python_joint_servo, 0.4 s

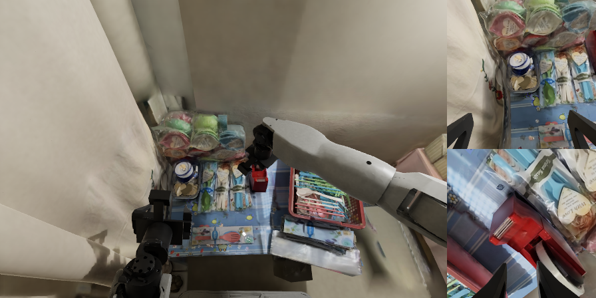R joints -47 -28 71 80 36 -5 80, 578 -59 161, 0 -1 -100, 73 69 0, 27. L joints -40 5 -3 -143 -3 49 -4, 353 218 329, 81 5 -58, -2 -99 -12, 88. Torso joints -574. Base. Camera 158 60 889, 56 2 -83, 1 -100 -2
right.servo_j([-0.822, -0.490, 1.243, 1.394, 0.628, -0.092, 1.398])
right.gripper.move(0.027)
left.servo_j([-0.693, 0.082, -0.054, -2.500, -0.060, 0.861, -0.069])
left.gripper.move(0.088)
torso.move(-0.574)
base.move(0.000, 0.000, 0.000)

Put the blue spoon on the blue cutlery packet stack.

right.servo_j([-0.804, -0.570, 1.210, 1.406, 0.568, -0.206, 1.376])
